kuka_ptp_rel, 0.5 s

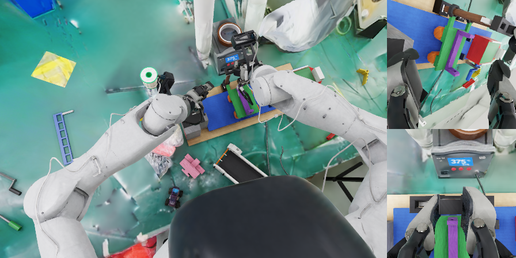R joints -18 -36 14 -101 -14 43 40, 560 -235 201, 69 5 -72, 7 -100 0, 23. L joints 19 -69 -10 -88 -69 40 6, 485 -87 194, 38 -60 -70, 37 -60 71, 70. Camera 193 25 1044, 21 -5 -98, -25 -97 0

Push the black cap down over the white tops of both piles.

R: PTP_REL {A1 -2.15, A2 -0.27, A3 -0.33, A4 0.99, A5 0.01, A6 -0.67, A7 -2.58}
R: GRIP(0.0)
L: GRIP(70.2)
